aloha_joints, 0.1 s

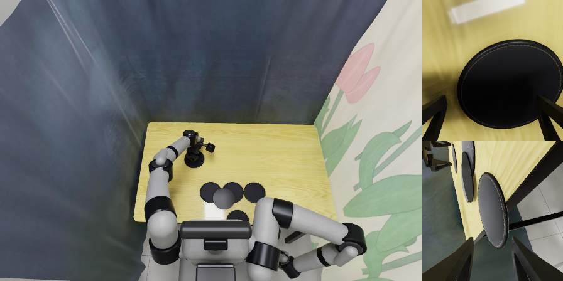R joints -3 95 -99 -123 110 -32 -52, 98 -163 28, 70 60 -38, -29 -25 -92, 38. L joints -61 9 -77 -43 -5 12 -66, 524 110 22, -10 3 -99, -96 24 11, 88. Camera -124 1 1249, 51 1 -86, 0 -100 -1
[-1.069, 0.151, -1.348, -0.758, -0.088, 0.209, -1.156, 0.98, -0.059, 1.651, -1.722, -2.145, 1.927, -0.556, -0.901, 0.42]

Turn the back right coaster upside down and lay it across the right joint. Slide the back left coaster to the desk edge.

[-1.064, 0.156, -1.359, -0.771, -0.087, 0.217, -1.145, 1.00, -0.029, 1.574, -1.682, -2.090, 1.949, -0.571, -0.905, 0.43]
